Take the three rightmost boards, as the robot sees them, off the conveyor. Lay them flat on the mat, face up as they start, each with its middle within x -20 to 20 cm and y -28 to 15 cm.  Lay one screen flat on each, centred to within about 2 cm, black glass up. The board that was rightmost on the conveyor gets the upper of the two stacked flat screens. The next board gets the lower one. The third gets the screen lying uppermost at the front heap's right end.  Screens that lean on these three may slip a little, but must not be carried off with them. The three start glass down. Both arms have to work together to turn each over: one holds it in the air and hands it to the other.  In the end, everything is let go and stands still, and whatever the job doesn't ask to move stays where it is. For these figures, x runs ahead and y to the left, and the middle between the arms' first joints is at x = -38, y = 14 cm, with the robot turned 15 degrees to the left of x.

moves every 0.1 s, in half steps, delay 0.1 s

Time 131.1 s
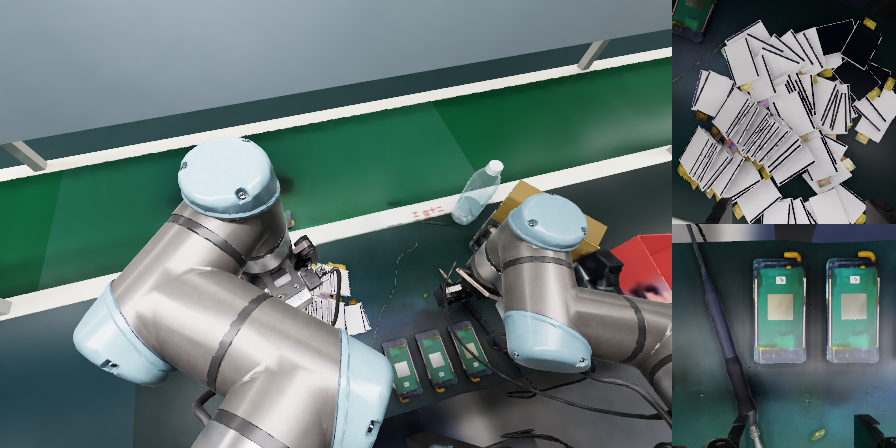C560 R564659296500600500403500476072 L477632292496600501418497442087

L635646463469470518500
L631648449471470521500
L622644440474470525500
L618648429477470529500
L609644425479472530500
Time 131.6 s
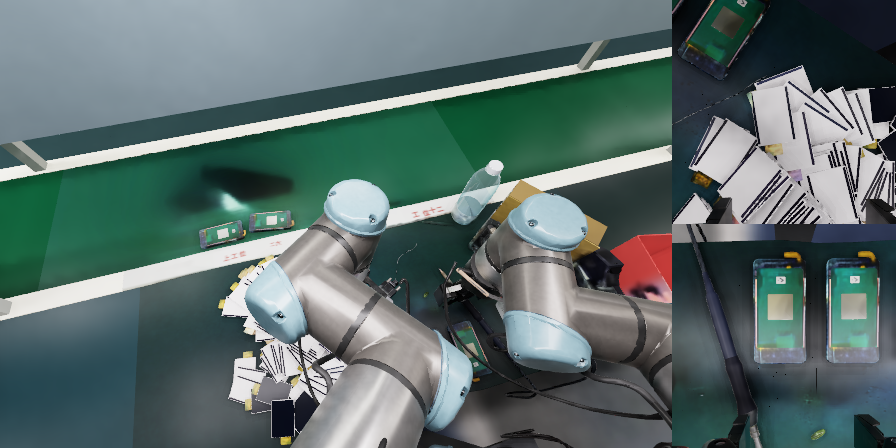C560 R564659296500600500403500476072 L499655286487598483430479432087

L593630426481474529500
L573608434486480524500
L550580449490484520500
L533552465494490513500
L517530479496494507500
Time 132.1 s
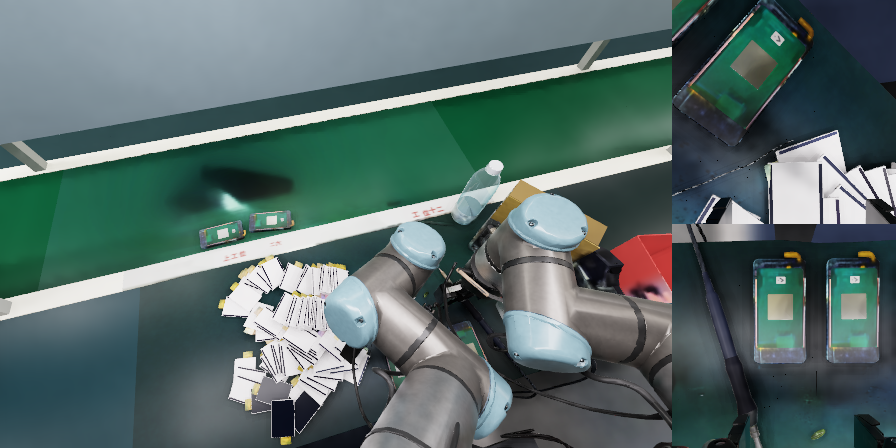C560 R564659296500600500403500476072 L512673276477593472443464426087

L510516489
L505508494
L502506496
L501504498
hold
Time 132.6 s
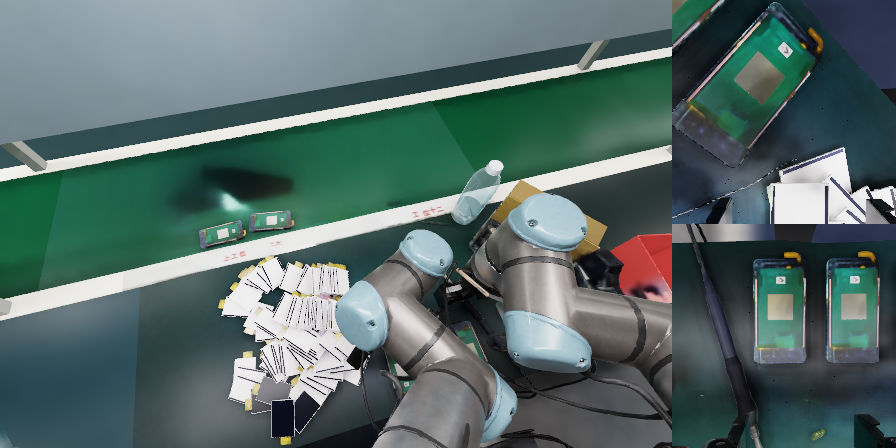C560 R564659296500600500403500476072 L514676274476592470445462426087

hold
L496504498500500500471
L495504497500500500471
L492506498500500500471
L492506498
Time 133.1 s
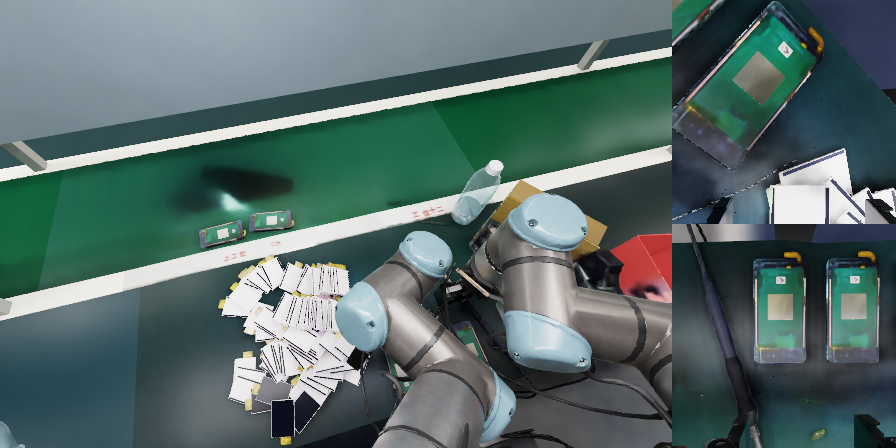C560 R564659296500600500403500476072 L514677274475592470445461426080

L492508498500500500485
L492508498
L494506499
L493506501
L493504501
